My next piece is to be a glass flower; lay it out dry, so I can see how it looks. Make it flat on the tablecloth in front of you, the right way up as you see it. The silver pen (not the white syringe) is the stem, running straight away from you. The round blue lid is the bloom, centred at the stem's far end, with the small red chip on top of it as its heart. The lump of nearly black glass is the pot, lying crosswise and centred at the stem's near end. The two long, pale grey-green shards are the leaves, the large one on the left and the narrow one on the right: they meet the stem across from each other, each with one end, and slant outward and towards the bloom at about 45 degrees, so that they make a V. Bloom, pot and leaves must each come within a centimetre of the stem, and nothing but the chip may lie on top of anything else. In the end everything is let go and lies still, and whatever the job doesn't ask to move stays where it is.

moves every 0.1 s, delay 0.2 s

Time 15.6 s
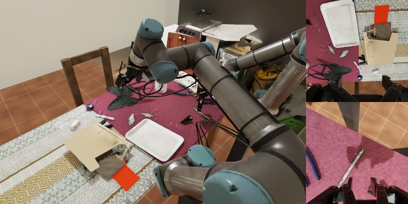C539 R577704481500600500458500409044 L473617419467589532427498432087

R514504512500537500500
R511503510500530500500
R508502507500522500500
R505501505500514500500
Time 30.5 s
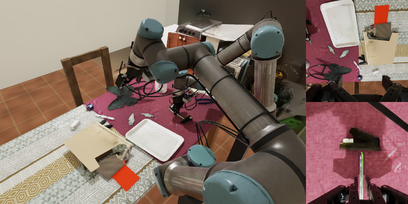C539 R539718484500600500427500432019 L473617419467589532427498432087

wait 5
R500489500
R500478500
R495466500
R491458501
R481453501500500500535
R472451501500500500535
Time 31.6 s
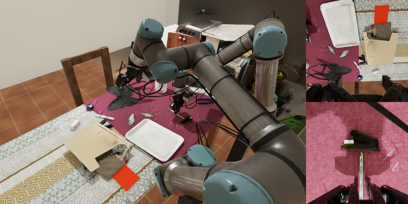C539 R539713484500600500427500432019 L473617419467589532427498432087

R476461501500500500535
R482473500500500500535
R489484500501500500527
R494491500501500500512
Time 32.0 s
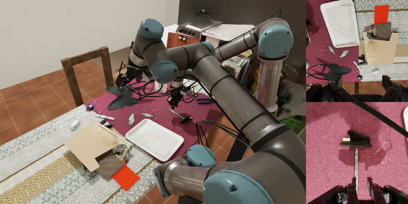C539 R534702484500600499427500432043 L473617419467589532427498432087

R497495500
R498497500
hold
hold
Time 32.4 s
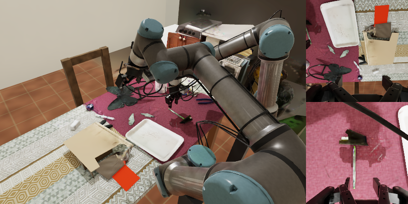C539 R532700484500600500427500432054 L473617419467589532427498432087

hold
hold
hold
hold
R501502500
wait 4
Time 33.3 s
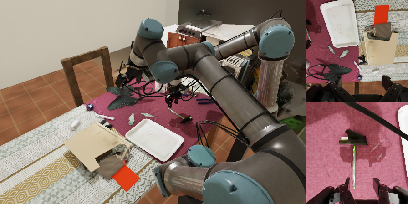C539 R532700484500600500427500432054 L473617419467589532427498432087

R490500501499498500500
R465501501499493500500
R431505501500487500500
R400511497500481500500
R381519492500477500500
R380524487500476500500
R401524486500480500500
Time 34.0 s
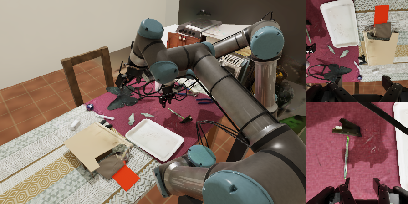C539 R515702484500600500435500424054 L473617419467589532427498432087

R431519488500486500500
R459512491500491500500
R478507495500495500500
R490503497
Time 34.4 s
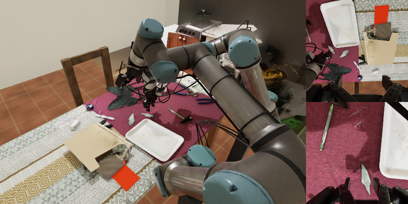C539 R493707482500600500448500415054 L473617419467589532427498432087

R495502498
R498501499
hold
hold
